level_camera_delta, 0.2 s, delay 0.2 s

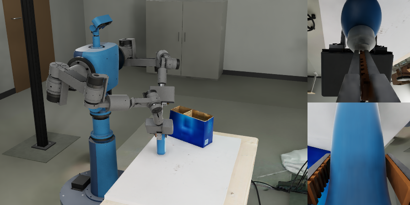R 39 800 1680, 9 77 63, -99 0 14, 47. L 40 692 1709, -3 83 -56, 100 0 -6, 0. Camera 908, 0 34 94, 100 0 0

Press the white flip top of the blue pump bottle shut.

R498502500500500500490 L501501499
